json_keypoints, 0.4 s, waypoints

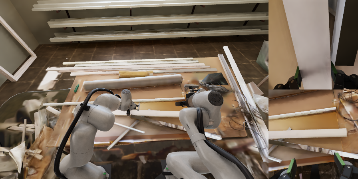R 346 -368 409, 49 0 -87, -2 -100 -2, 88. L 530 35 26, -1 -3 -100, -99 14 1, 65. Camera -111 -1 1145, 65 -3 -76, -7 -100 -2
{"right": {"points": [288.1, -368.5, 514.4, 347.5, -314.4, 410.3, 345.0, -422.0, 408.6]}, "left": {"points": [531.5, 38.2, 146.1, 487.7, 40.8, 26.7, 571.7, 29.2, 25.7]}}

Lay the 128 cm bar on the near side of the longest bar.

{"left": {"points": [531.5, 36.9, 181.2, 507.7, 38.2, 61.5, 552.1, 32.0, 61.0]}}
